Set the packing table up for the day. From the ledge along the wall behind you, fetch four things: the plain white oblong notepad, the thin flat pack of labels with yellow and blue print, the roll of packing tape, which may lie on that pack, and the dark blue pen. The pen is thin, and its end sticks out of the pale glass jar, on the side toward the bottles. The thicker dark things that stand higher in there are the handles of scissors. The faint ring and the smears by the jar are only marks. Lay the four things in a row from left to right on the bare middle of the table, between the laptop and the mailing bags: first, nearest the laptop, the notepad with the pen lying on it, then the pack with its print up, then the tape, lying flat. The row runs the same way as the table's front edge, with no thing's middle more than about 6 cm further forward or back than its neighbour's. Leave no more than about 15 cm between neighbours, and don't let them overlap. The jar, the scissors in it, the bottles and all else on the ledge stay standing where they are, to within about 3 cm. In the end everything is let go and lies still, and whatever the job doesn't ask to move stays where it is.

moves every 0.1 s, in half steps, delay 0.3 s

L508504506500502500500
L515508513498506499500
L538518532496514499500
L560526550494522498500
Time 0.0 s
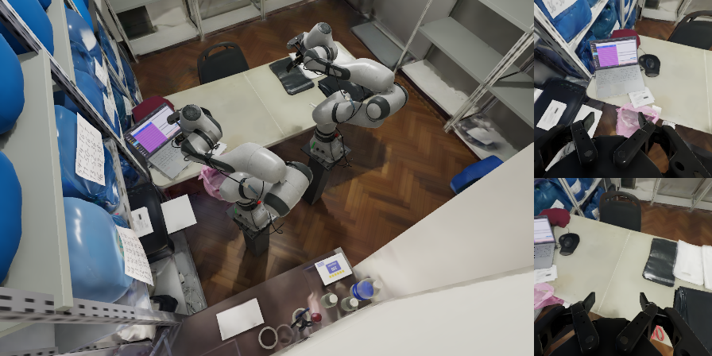C561 R536763580466589532570501571089e632716464 L403765453470589535575499566089e519714357

L590540576491532495500
L613550592490540494500
L631560605485546493500
L641564612484550492500
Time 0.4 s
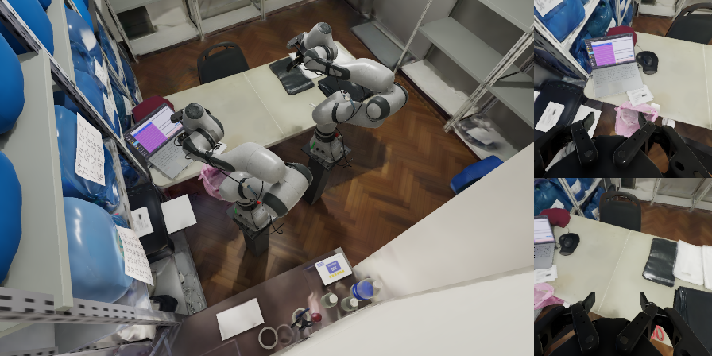C561 R536763580466589532570501571089e632716464 L407767456472590534578501562089e517714356

L647566610484554492500
L650566607484554492500
L658566595482556493500
L664564585484558494500
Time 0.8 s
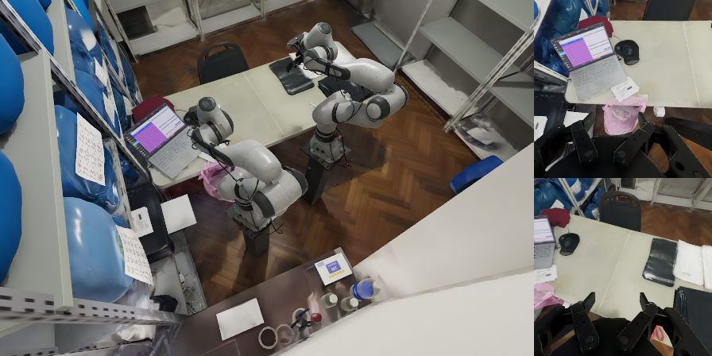C561 R536763580466589532570501571089e632716464 L423775468481593532589502546089e511712352

L671556567484560494500
L677550557485562496500
L682544538484562497500
L687540526486564498500
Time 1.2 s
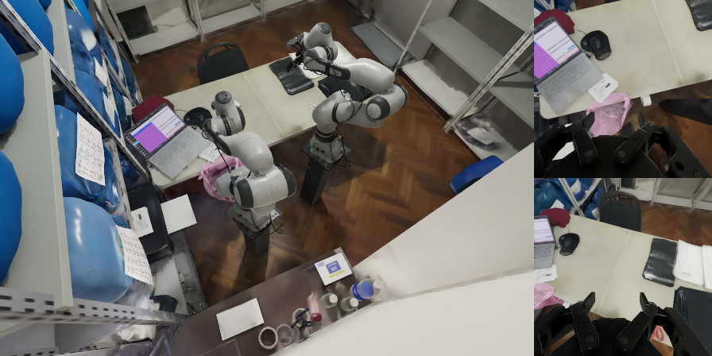C561 R536763580466589532570501571089e632716464 L449787482492596527598503517089e497704353

L690536510487562500500
L690534500487562500500
L690532482487564500500
L688530469488564498500
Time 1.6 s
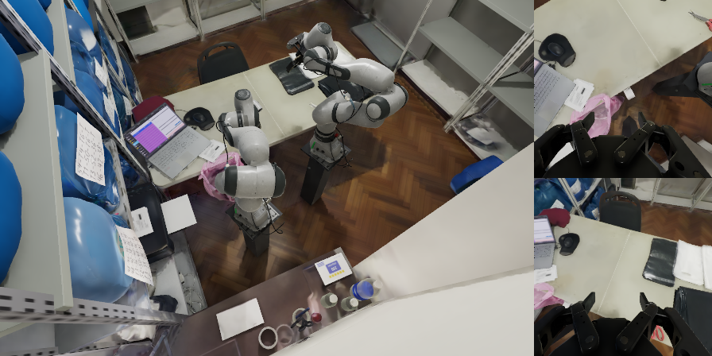C561 R536763580466589532570501571089e632716464 L476794486499598520599504486089e488699357

L684526451488566498500
L680524437491566498500
L673520418493568496500e471490512
L666518404494568498500
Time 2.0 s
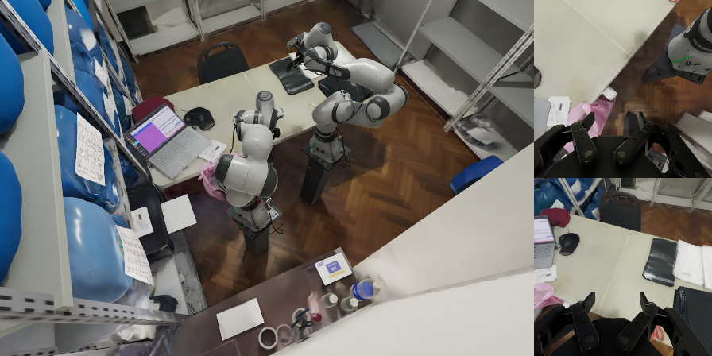C561 R536763580466589532570501571089e632716464 L503800482503599513590504456089e482695360

L655514390495568496500
L645510379497568497500
L636506366498568496500
L628504357498568496500
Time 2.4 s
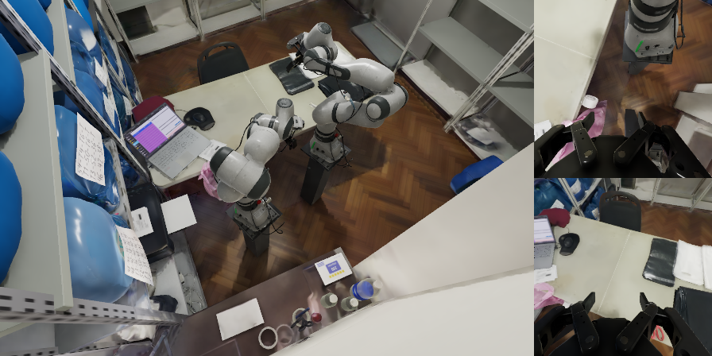C561 R536763580466589532570501571089e632716464 L527804469506599508570502429089e476694361

L616502346497568495500
L607498341498566493500
L592496334498566493500
L581496328499568492500
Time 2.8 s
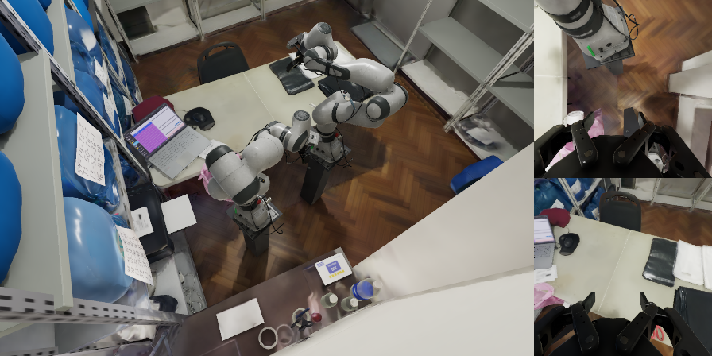C561 R536763580466589532570501571089e632716464 L547806449508600505543501410089e470695360

L562494323499568492500
L551494318499570492500
L529492316499568489500
L515492314499568489500e416528492
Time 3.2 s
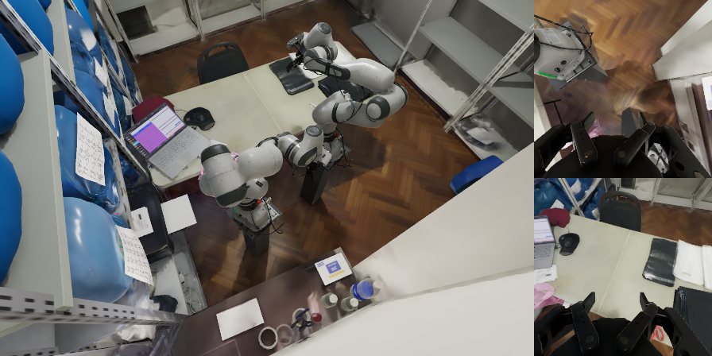C561 R536763580466589532570501571089e632716464 L559807427511599501515499401089e463695360

L494492315497568487500e404534496
L474492316498566490500
L454494321498564490500
L442492323496562489500
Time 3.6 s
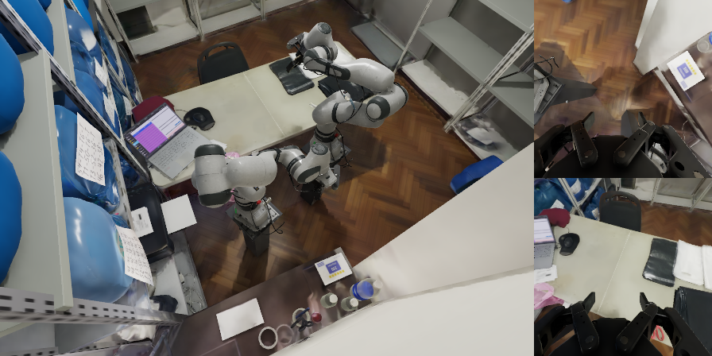C561 R536763580466589532570501571089e632716464 L566807395515599494476498403089e451697361

L434494327496562489500
L431494330496560489500
L435494344496556489500
L439494358495552491500
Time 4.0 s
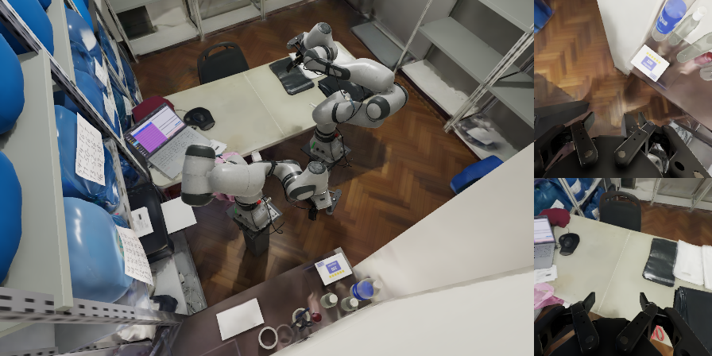C561 R536763580466589532570501571089e632716464 L563806370516598488449498414089e440700363

L451496384496542492500e458520519
L463494404496534492500e473514511
L478494427497526495500
L485492443497520495500
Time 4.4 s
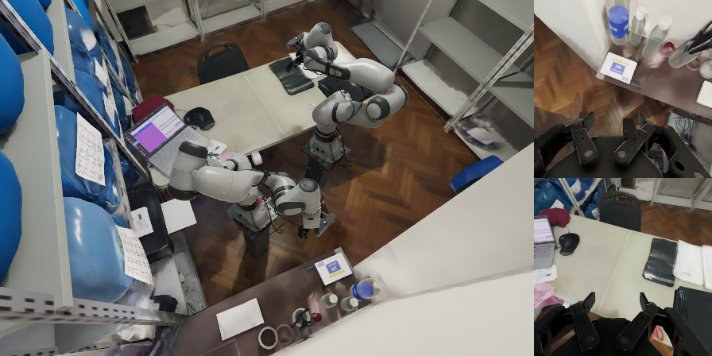C561 R536763580466589532570501571089e632716464 L552806343516597480425499434089e429704370

L492492462497514497500
L496494473497508497500
L500496482497506497500
L499496483
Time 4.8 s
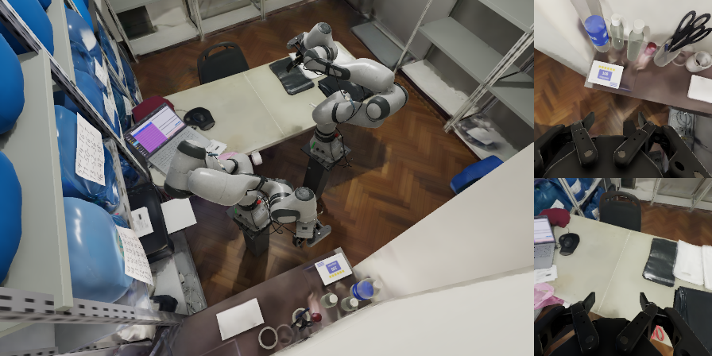C561 R536763580466589532570501571089e632716464 L548806333516596478417500444089e426705372

L500496484
L499496486
L500498487
L499498492
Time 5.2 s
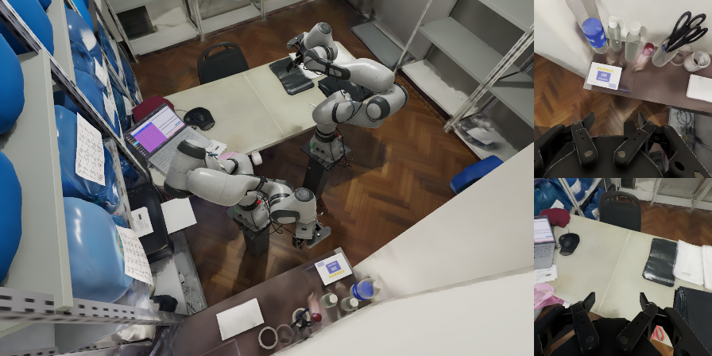C561 R536763580466589532570501571089e632716464 L548805332516596477416501445089e426705372

L501500496
hold
hold
hold
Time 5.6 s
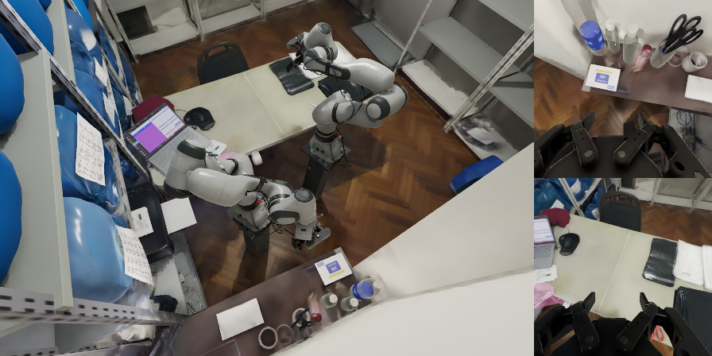C561 R536763580466589532570501571089e632716464 L547805331516596476416500446089e426705372

hold
L490506484
L480512468
L469516450498500499500
L462520439
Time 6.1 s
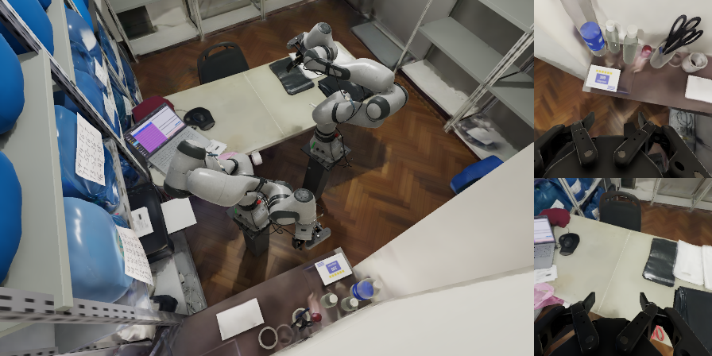C561 R536763580466589532570501571089e632716464 L548805331516596476416501446089e426705372

L445528413494496498491
L432534388494496498491
L417542365493496496487
L409546353491496498495
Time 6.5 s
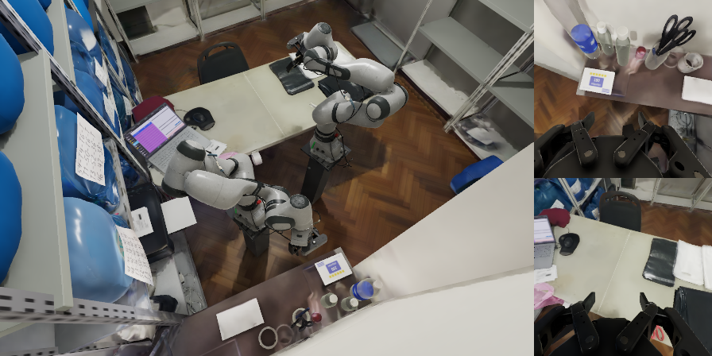C561 R536763580466589532570501571089e632716464 L543808323517595475414501448088e424706373

L408548348491496498490
L408548345491496498495e500514466
L411548342490496499489e500522453
L416548341490494499494
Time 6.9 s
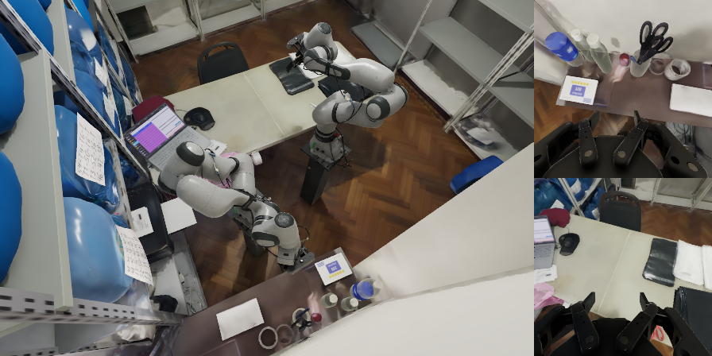C561 R536763580466589532570501571089e632716464 L531814304519594471414502449074e421708374

L422548341491494498490
L425548341491494498495
L428546340490494497491
L432548341491494495494
